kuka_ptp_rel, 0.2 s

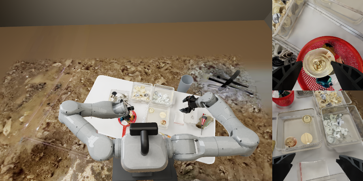R joints -84 6 62 -102 49 10 50, 360 -333 216, 24 52 -82, 90 -43 0, 78. L joints -8 -40 39 -124 -78 45 17, 344 106 133, 28 -19 -94, -92 -33 -21, 51. Camera -121 20 1302, 50 1 -86, -1 -100 -2

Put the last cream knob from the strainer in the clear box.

R: GRIP(78.8)
L: PTP_REL {A1 2.87, A2 -7.05, A3 -4.72, A4 2.45, A5 -9.87, A6 3.25, A7 6.38}
L: GRIP(40.9)
